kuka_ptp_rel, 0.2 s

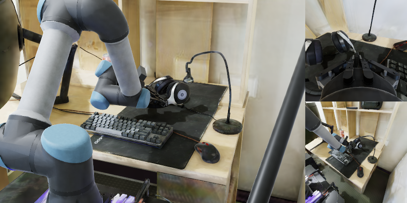R joints -177 -48 109 -185 -138 53, 652 -17 86, 41 -73 -55, -89 -45 -7, 14. Camera -620 -460 660, 86 33 -39, 36 -93 0

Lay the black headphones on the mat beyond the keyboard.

PTP_REL {A1 -0.01, A2 -0.01, A3 0.06, A4 -0.04, A5 0.01, A6 -0.01}
GRIP(0.0)
